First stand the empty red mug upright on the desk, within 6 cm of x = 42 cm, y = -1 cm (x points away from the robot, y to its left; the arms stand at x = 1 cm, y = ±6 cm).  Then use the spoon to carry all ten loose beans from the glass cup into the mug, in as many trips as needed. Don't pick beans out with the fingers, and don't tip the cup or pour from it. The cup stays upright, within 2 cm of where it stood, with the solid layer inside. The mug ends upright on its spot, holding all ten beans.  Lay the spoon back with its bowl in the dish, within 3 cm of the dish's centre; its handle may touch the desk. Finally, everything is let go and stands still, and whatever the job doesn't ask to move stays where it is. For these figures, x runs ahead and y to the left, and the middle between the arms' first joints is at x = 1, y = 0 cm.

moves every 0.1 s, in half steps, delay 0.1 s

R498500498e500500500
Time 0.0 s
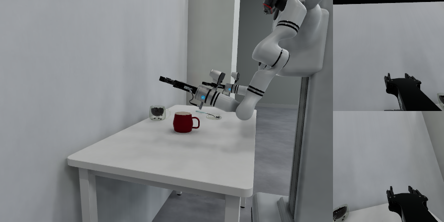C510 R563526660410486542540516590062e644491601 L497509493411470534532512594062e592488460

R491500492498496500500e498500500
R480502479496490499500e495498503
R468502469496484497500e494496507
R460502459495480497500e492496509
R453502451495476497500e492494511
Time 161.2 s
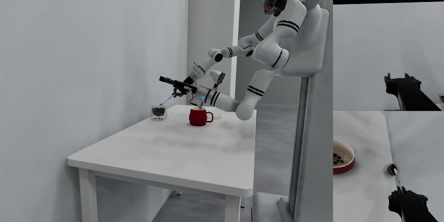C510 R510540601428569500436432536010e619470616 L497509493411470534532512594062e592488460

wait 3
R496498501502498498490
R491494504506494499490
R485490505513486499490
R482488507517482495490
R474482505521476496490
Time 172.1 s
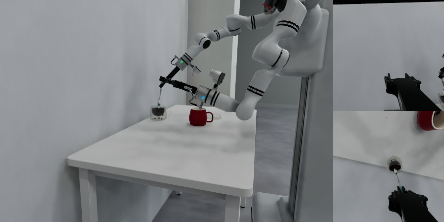C510 R491526583432573501504505400010e593444600 L497509493411470534532512594062e592488460

R501504474525472499490
R503506474525472499490e498512489
R504508472525470499490e500514492
R508514479523472497490
R508514479523472497490
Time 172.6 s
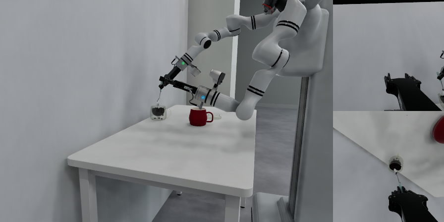C510 R492527577432574499531527409010e592444597 L497509493411470534532512594062e592488460

R506510479525472497490
R506510479525472497490
R506510479523472497490
R506512481524472495490e500514488
R508512483524472495490e499516485
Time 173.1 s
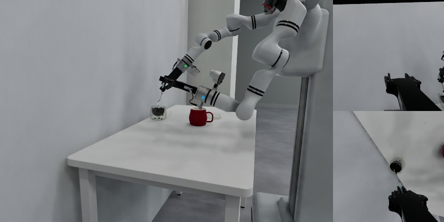C510 R493529572435576498554545429010e591445594 L497509493411470534532512594062e592488460

R511520486524474493490
R512518492522474492490
R510514490520476494490
R507508497511488496490
R505506503505494497490
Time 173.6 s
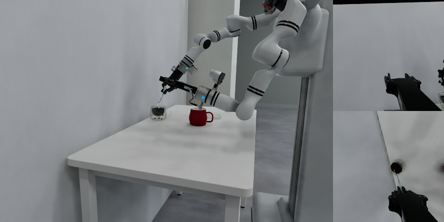C510 R496533570439579499569552451010e591446591 L497509493411470534532512594062e592488460

R504506509505494497490
R505506515505496497490
R505506513504496499490
R502504509
R501502504
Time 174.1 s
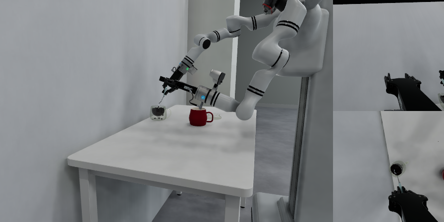C510 R497534572441581499573553456010e591446592 L497509493411470534532512594062e592488460

hold
hold
R503506513
R507510526502500498490
R506512528500504498490
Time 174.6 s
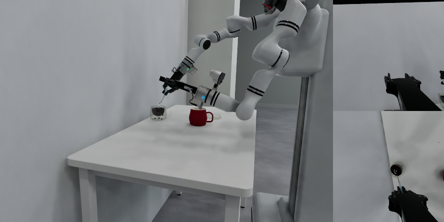C510 R497535574441581499573553457010e592447593 L497509493411470534532512594062e592488460

R502510519496510499490
R498504512490518500490
R496500507486522499490
R495496505482526500490
R492494507480528500490
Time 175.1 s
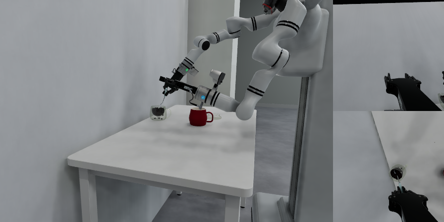C510 R497535577441581501564547439010e592448594 L497509493411470534532512594062e592488460

R494492509477528501490
R494492509477528501490
R495492513477528501490
R497492516475530501490
R497494516477528501490
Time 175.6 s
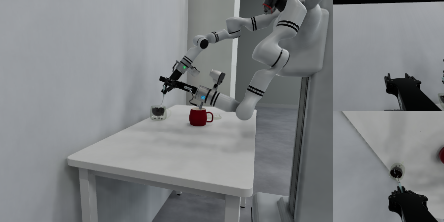C510 R495533580440580499543532416010e593448595 L497509493411470534532512594062e592488460

R497494514477528503490
R499494514477526503490
R499494516477526501490
R498496518476528499490
R499498516476528499490
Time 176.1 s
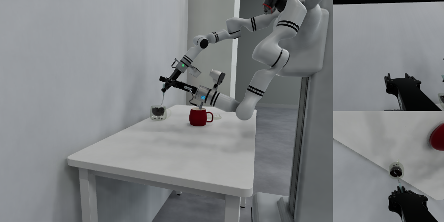C510 R494531583438579497520511403010e594448599 L497509493411470534532512594062e592488460

R500500520476530499490
R500500518478528499490
R500500518478528499490
R500502518476528499490
R502504521474528499490
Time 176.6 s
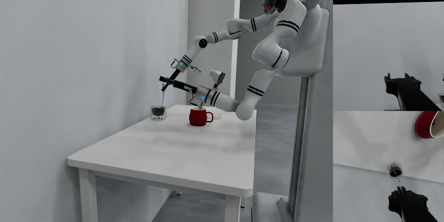C510 R494531587438578496493489401010e595449601 L497509493411470534532512594062e592488460

R504504521474528497490
R506506522476528497490
R506508520476528499490
R507510518476528499490
R507510516476528499490
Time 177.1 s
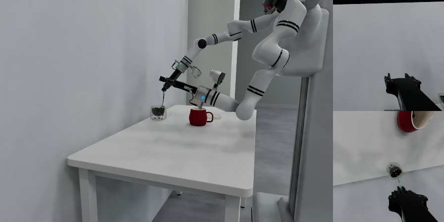C510 R495532592437578494468467411010e597450604 L497509493411470534532512594062e592488460

R508508512476528499490
R510508512478528497490
R509508508480530498490
R509508506482530498490
R508508500486528497490
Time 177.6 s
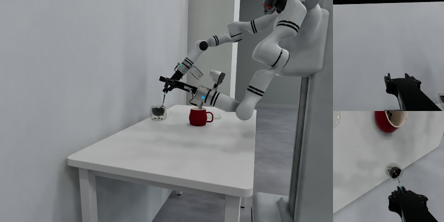C510 R497534594437577495444450433010e598452606 L497509493411470534532512594062e592488460

R509506498489532496490e498506491
R506502489493532494490e492504482
R510506484495530495490
R510504482496530497490
R510504480498532498490
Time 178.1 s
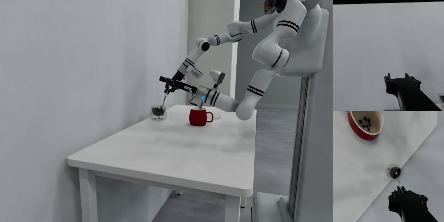C510 R500536594440580508425447461010e596452602 L497509493411470534532512594062e592488460

R510504480498532500490
R511504478498532502490
R512506482497532504490
R512506480497532505490
R514508482494532507490
